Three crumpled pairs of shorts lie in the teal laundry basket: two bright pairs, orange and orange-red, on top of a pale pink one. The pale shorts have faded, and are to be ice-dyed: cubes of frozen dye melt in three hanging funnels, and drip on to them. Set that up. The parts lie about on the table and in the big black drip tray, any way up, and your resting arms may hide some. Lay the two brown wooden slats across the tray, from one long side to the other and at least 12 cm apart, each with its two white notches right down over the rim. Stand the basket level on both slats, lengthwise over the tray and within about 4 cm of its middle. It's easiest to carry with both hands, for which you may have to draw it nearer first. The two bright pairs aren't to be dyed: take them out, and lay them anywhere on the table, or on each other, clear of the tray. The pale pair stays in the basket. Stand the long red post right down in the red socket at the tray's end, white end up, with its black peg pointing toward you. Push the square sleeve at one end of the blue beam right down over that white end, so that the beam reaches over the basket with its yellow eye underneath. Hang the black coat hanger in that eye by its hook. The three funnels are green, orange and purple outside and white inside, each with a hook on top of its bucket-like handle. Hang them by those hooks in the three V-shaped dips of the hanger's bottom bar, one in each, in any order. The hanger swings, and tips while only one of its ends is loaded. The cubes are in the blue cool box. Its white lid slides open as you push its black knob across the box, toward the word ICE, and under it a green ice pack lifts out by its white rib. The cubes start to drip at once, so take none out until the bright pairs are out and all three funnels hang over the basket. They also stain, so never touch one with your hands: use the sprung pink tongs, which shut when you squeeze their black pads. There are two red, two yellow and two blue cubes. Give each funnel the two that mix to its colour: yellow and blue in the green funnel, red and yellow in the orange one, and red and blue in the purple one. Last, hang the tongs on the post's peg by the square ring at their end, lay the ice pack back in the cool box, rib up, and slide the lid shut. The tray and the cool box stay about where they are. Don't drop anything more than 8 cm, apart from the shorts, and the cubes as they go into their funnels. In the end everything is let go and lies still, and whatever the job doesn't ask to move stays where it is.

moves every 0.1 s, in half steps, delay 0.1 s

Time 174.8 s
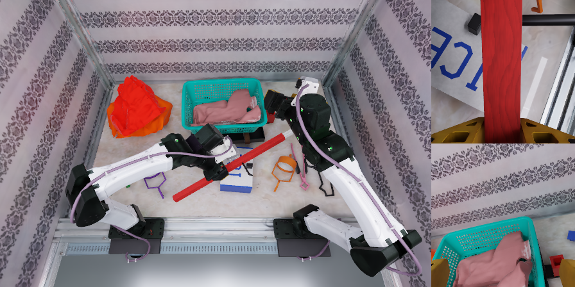C560 R553638377483525595594534508074 L509691336554584507540482410020

R500488500506502506500 L551438573512492468490
R500496500 L551436573516494467490
L553432579517494464490
R501506497 L556430592518492462490
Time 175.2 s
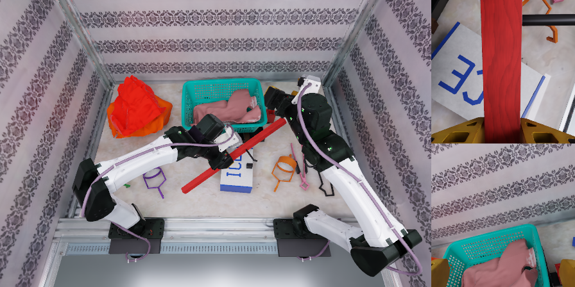C560 R553636378483521596593537508074 L513689345559579513543482412020

R501508497 L550434580518494466490
R501508497 L548432581520496465490
R501508497 L549426584521498463490
R501506497 L551424596522496460490
